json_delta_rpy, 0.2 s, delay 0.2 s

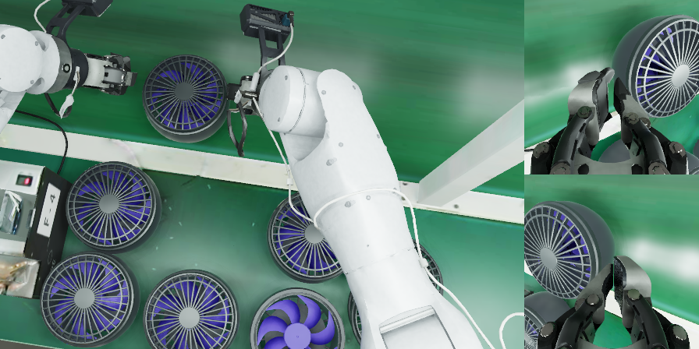R 549 61 68, 34 41 -85, 11 -91 -40, 0. L 556 240 67, 29 -44 -85, -19 -90 40, 0. Camera 234 -7 918, 22 3 -98, 11 -99 0

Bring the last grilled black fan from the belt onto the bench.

{"right": {"position": {"x": 0.2, "y": 4.2, "z": -7.1}}, "left": {"position": {"x": -0.1, "y": -5.3, "z": -7.6}}}
